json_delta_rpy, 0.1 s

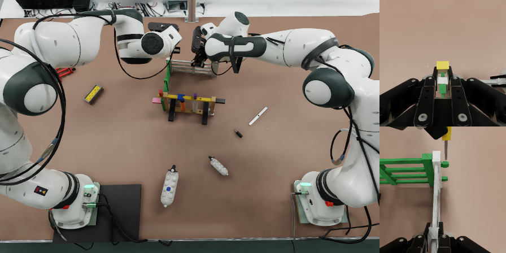R 602 4 100, 5 51 -86, 99 -11 0, 15. L 620 128 175, 58 -6 -82, -11 -99 -1, 18. Camera -85 30 1055, 34 0 -94, -1 -100 0

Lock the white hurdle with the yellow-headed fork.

{"right": {"position": {"x": 0.3, "y": 0.0, "z": 0.1}, "grip": 0.00}, "left": {"position": {"x": -1.5, "y": 0.6, "z": -0.9}, "grip": 0.00}}
